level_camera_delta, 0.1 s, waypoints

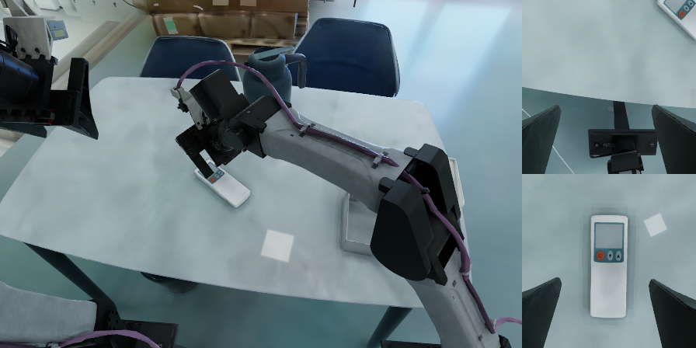R -124 496 402, -52 71 47, 68 0 74, 86. L -329 316 321, 4 88 48, 100 0 -7, 87. Camera 625, -3 82 58, 100 4 0

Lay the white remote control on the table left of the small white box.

R500502500498500498501 L500500500500500500500
